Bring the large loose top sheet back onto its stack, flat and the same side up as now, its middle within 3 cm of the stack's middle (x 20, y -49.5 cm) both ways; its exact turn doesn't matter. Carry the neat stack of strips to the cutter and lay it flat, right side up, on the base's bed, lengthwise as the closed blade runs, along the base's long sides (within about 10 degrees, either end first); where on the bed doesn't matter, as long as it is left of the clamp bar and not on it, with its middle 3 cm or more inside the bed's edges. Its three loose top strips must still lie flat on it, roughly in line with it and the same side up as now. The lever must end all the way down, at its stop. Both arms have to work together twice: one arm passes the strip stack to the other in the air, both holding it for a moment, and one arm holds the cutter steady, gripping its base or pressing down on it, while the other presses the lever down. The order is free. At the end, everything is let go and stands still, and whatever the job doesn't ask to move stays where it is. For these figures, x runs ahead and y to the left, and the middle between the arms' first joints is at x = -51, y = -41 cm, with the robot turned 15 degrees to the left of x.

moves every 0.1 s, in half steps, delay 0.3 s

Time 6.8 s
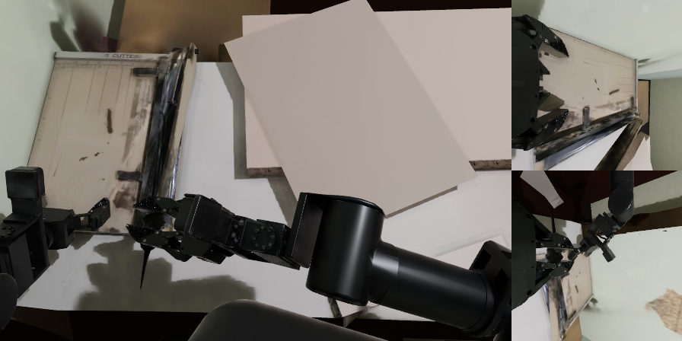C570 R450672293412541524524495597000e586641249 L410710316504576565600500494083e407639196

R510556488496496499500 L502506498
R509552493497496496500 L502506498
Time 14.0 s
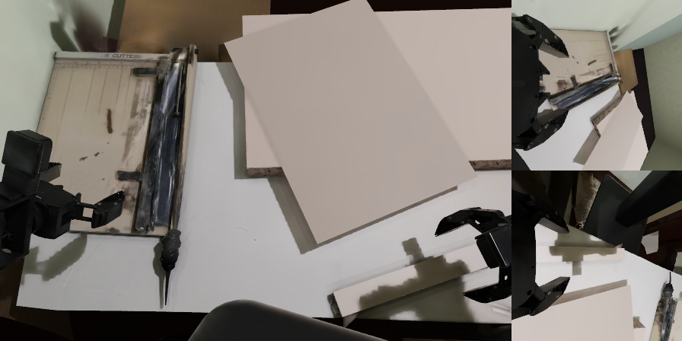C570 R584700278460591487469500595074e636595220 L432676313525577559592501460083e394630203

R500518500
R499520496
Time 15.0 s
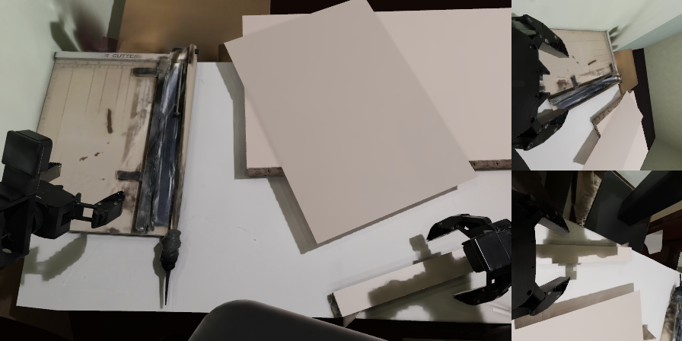C570 R583709278460591487469500595074e635601221 L432676313525577559592501460083e394630203

hold
hold
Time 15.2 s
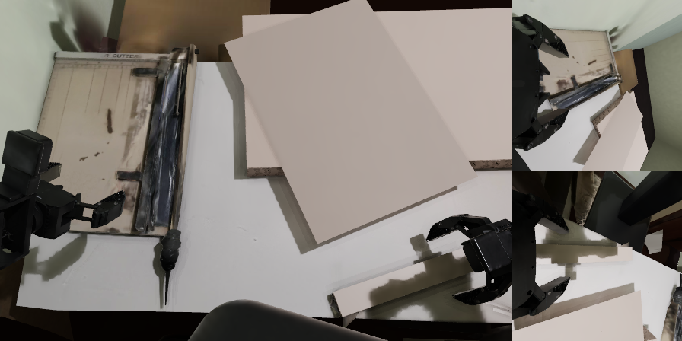C570 R584710278460591487469500595074e635601221 L432676313525577559592501460083e394630203

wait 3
R500502498500500500460 L508498497500504500500
R500502498500500500460 L518496496500508500500
R500500500500500500461 L533494489500514500500
R500500500500500500477 L544494486500518500500
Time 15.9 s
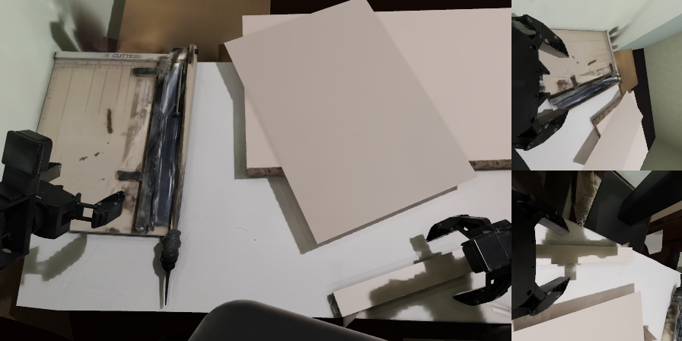C570 R583710278460591487469500595070e635601221 L433676313526576559591500460083e394630204

R500500502500500500486 L548494485500520500500e475472512
R500500502500500500486 L550494483500520500500e474472516
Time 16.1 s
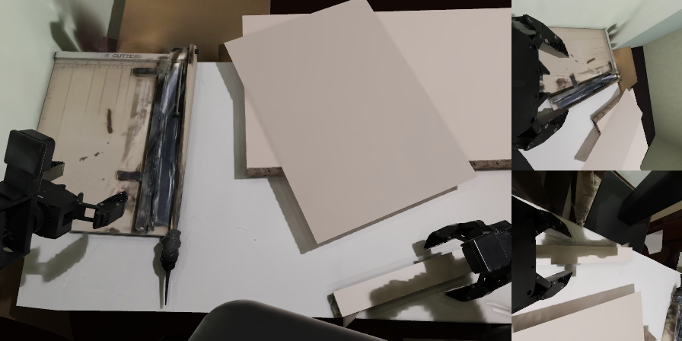C570 R583710277460591486469500595049e635601221 L435676313528576558590500457083e394630204

R500486502500500500486 L548494481498520502500
R500472500 L550494481498520500500
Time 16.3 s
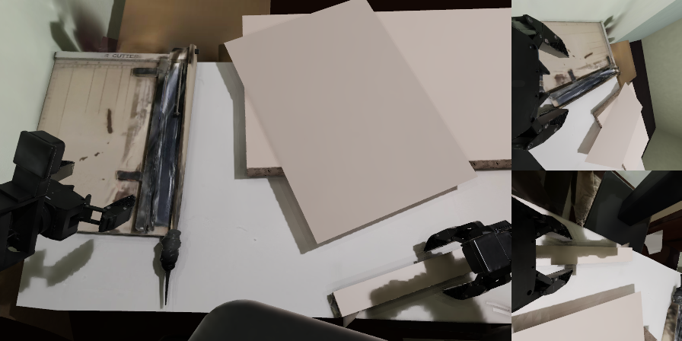C570 R583710277460591486469501595045e635601221 L439675312532576557587500451083e392628205

R500450502 L550492485500520500500
R499436504 L551492487500518500500
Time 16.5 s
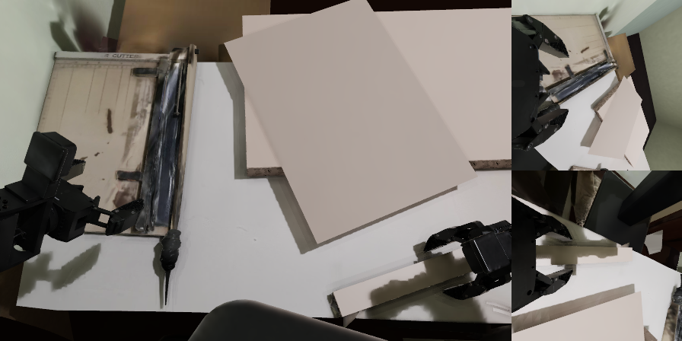C570 R583710277460591486469501595045e635601221 L444674311535576555584500445083e390625206

R485430510 L545494488500516500500
R470430514 L541494488500516500500e487482526
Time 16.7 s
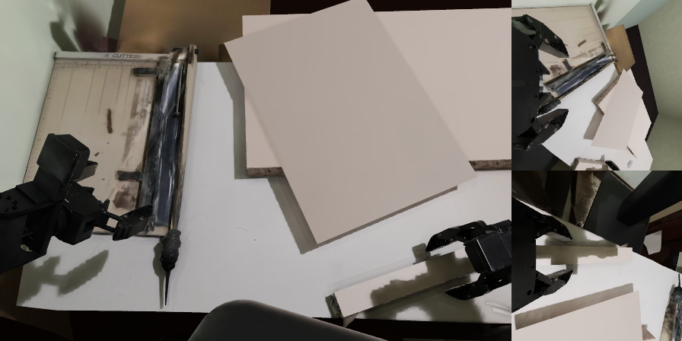C570 R584705277460591486469501595045e636598220 L450673309540576551579500438083e388624209

R466440515 L533496491500514500500e487482522
R456454520 L537494491500514502500
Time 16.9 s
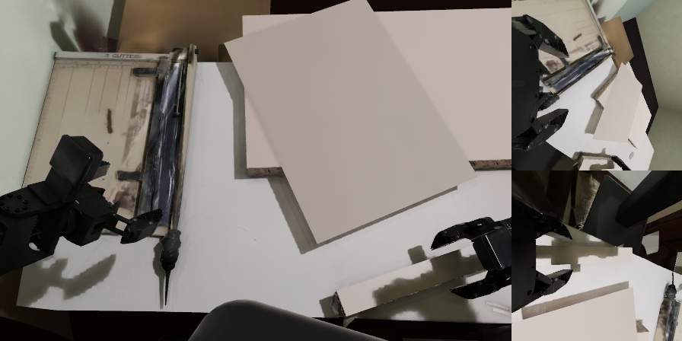C570 R584700277460591486469501595045e636595220 L454673308542576549576500435083e387623210

R447464524 L545494488500518500500
R431468528 L551494487500520500500
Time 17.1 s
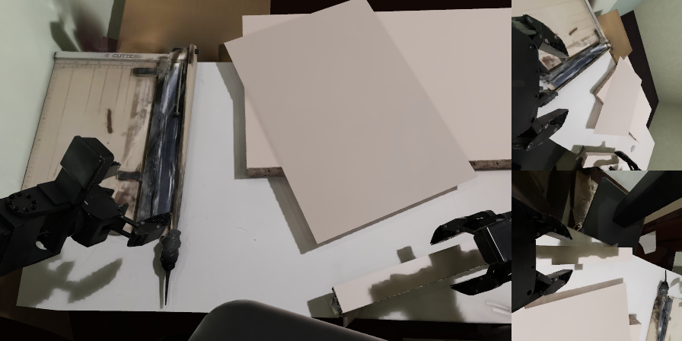C570 R580694278460591486469501595045e637593219 L457672307545576547573500431083e386622213

R431474528 L549496489500518502500
R431480530 L551494487500518500500
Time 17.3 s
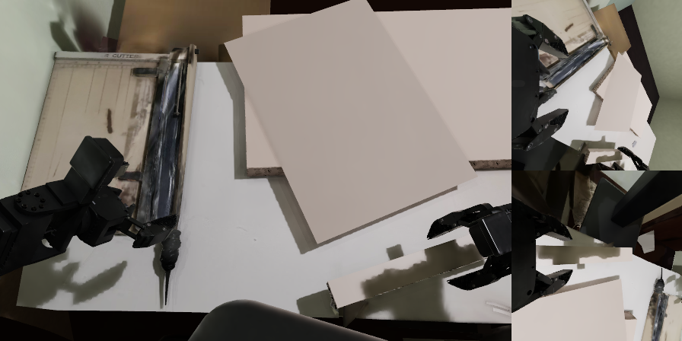C570 R575690281461591486470501595045e636594221 L463671305548576544568500426083e385620216

R431482530 L551494487500520500500
R430484530 L549496489500520500500
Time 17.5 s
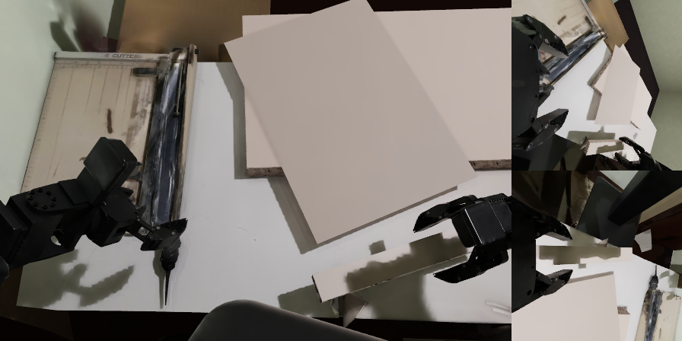C570 R568688284460591486470501595045e635598224 L467671304550577541563500422083e385620220

R431486530 L549498489500518502500
R431490528 L547500491500516502500
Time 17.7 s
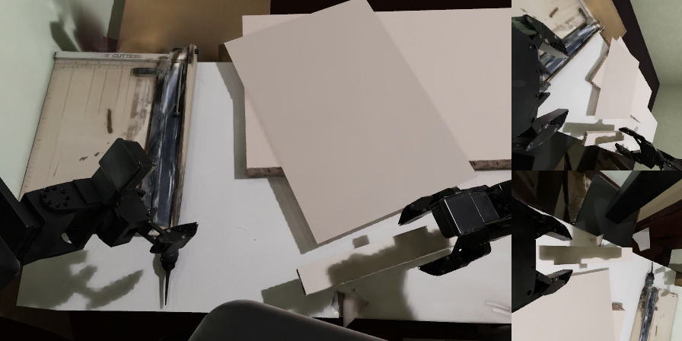C570 R562686286460591486469501595045e633602227 L473671303553576537557500418083e386620224

R431492528 L551498491502518500500
R431494528 L551500491502518500500
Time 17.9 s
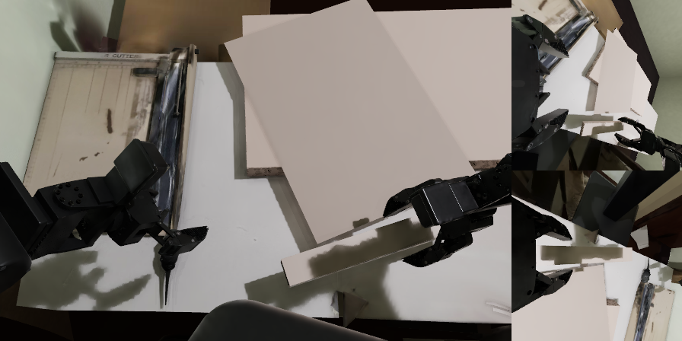C570 R557685289460591486469501595045e631606230 L476670302555577534553500415083e387621226

R433496528 L551504491500516500500
R433498528 L551508493500516500500
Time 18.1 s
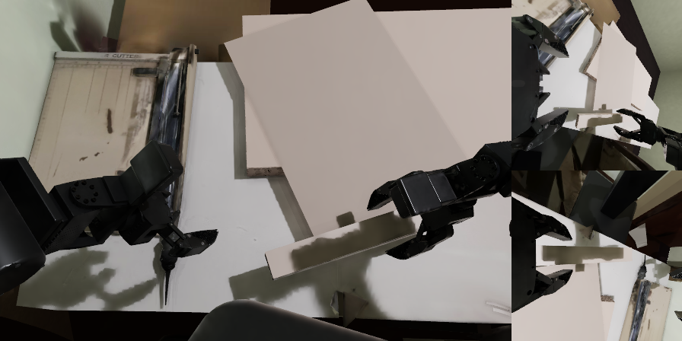C570 R548685292460591486469501595045e627612236 L482670301557577530547500412083e389622231

R435498527502500500490 L550508495500514500500e520506542
R435498527 L548512495500514500500
